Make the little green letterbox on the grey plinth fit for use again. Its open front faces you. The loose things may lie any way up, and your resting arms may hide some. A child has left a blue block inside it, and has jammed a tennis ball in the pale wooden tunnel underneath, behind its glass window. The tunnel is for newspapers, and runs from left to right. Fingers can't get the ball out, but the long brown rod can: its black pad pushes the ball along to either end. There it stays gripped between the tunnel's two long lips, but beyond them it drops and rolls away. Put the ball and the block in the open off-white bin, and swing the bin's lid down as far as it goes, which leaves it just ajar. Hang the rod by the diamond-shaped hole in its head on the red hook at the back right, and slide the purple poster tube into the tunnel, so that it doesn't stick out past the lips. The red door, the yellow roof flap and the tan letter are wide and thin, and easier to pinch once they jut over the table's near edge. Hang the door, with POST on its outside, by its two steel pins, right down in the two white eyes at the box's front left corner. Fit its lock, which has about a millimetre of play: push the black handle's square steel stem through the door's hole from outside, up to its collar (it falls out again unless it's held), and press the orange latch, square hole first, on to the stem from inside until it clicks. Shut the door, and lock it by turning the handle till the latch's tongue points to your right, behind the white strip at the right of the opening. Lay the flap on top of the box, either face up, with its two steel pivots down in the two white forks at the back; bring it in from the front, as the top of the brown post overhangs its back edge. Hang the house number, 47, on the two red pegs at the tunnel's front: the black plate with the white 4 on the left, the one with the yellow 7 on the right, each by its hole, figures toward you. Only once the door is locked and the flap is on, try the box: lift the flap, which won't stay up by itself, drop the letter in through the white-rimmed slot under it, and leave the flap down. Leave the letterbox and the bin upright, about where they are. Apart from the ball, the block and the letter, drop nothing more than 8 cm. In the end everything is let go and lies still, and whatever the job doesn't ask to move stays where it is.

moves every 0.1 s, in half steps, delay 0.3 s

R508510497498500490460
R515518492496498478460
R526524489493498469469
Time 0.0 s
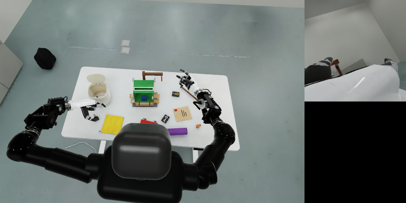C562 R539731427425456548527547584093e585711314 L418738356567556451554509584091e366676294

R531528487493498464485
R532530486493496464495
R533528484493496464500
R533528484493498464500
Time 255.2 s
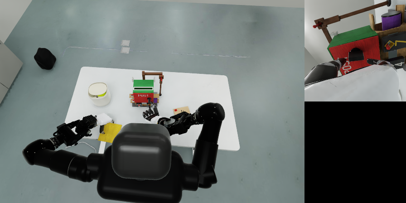C562 R492751379485499599472596497041e561675329 L421783349515592465551524583085e367700294

L500500492
L500500492
L500500492
L500500492
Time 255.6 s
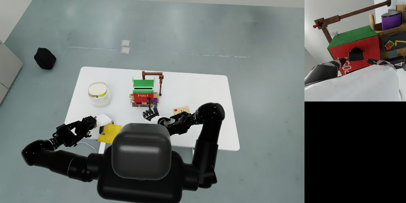C562 R492751379485499599472596497041e561675329 L421783348515592465551524583085e366699293

L500498492
L498498490
L498500493
L500500494
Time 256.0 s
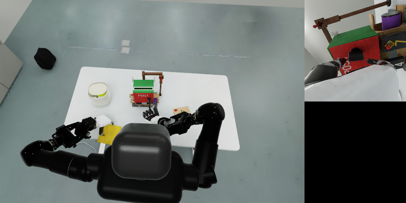C562 R492751379485499599472596497041e561675329 L421783346515592465551524583085e366698292

L498500493
L498500490
L498498490
L500498492
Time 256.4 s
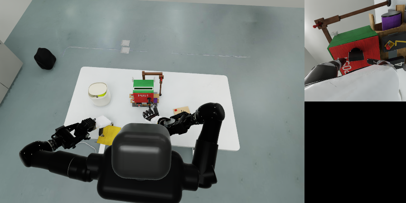C562 R492751379485499599472596497041e561675329 L421783345515592465551524583085e365697292

L500500497
hold
hold
hold
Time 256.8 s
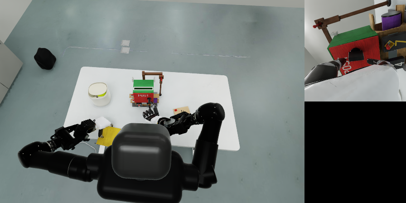C562 R492751379485499599472596497041e561675329 L420783343514592464551524583085e365696291

L503476506499498499500
L503452508497496497500
L500458506497488489500
L497478492491478483500
L492490479488472484460
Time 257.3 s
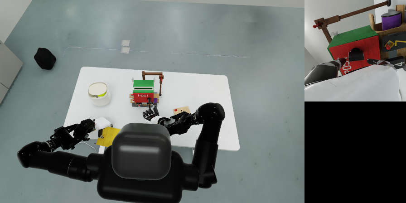C562 R492751379485499599472596497041e561675329 L421780342516591462550526583086e365695290

L491492481489472482460
L492492476486472482461
L491492478486472482478
L492492479486472482493
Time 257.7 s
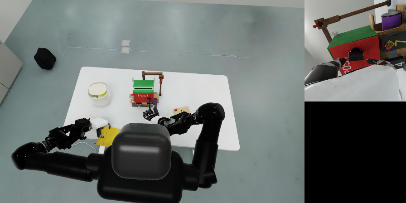C562 R492751379485499599472596497041e561675329 L421776339534585459539527588056e364689288

L493494478485470484500
L492494479487470485500
L493494478485472484500
L493494478484472485500
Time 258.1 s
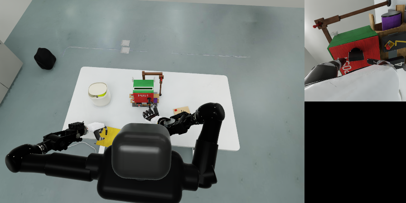C562 R492751379485499599472596497041e561675329 L421774333554573458524534591024e363683285

L492494479485472486500
L493494478485472486500
L496494478484472485500
L495496479484472485500
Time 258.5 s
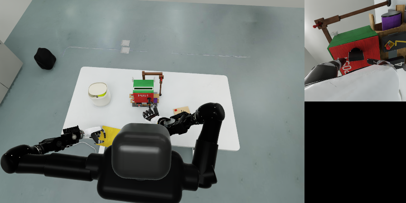C562 R492751379485499599472596497041e561675329 L421773328572560464510543590024e364678283

L495496479482472487500
L495498482482472487500
L496498480484472488500
L495498482484470488500
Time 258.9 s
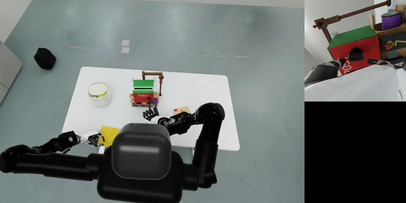C562 R492751379485499599472596497041e561675329 L421771322585546473497555584024e365673283

L498498482484472488500
L498500482484472488500
L499502483482472487500
L499504486483470489500
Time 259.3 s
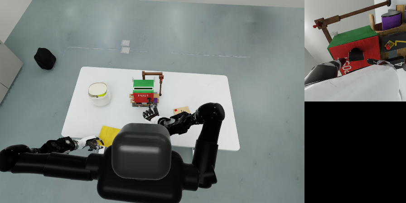C562 R492751379485499599472596497041e561675329 L421771318594533487486567573024e365671283

L499506486484470488500
L502506489485472486500
L502510491482470487500
L503514494484470488500
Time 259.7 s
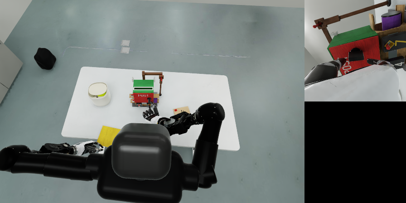C562 R492751379485499599472596497041e561675329 L421771314597523505478578559024e365671283

L504516496485470486500
L503518500487468485500
L504520501487470485500
L506522503487470485500
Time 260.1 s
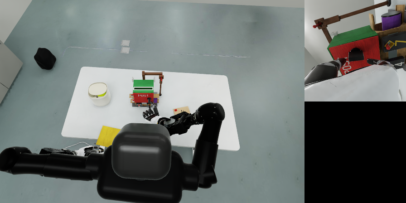C562 R492751379485499599472596497041e561675329 L422773313596515525475587543024e364674282

L506522503487468485500
L504520504487470485500
L503518506488472486500
L503514506494482492500
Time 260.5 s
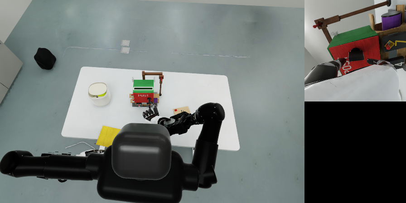C562 R492751379485499599472596497042e561675329 L422777313589509546477593528024e363680279

L504512504494484492500
L502512507492478490500
L503512506492480490500
L505510507495484490500e500518503
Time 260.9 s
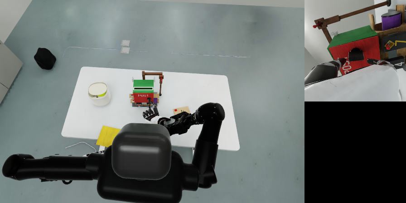C562 R492751379485499599472596497042e561675329 L422780314580505560481597517024e363685277

L503510508495484490500e502518504
L504504522500486492500
L503504511498490496500
L502504510498492496500
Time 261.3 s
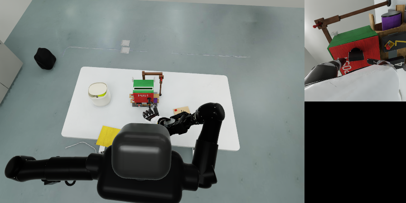C562 R492751379485499599472596497042e561675329 L422782314570504571486599508024e363688276

L502504510497490494500
L502506510497488494500
L503504506498492496500
L503504508500492494500
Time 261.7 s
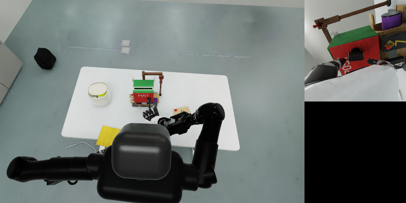C562 R492751379485499599472596497042e561675329 L422783316564503577490599505024e363691276

L500504511498490493500
L502504510498490496500
L503502508500494497500
L505502510500496497500
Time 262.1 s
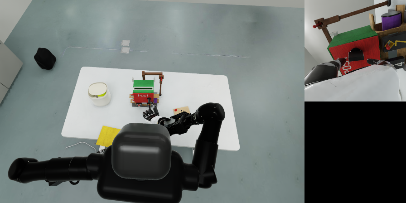C562 R492751379485499599472596497042e561675329 L422784317558502581494600502024e363693275

L505502513498496496500
L505502513
L505500510
L502500507
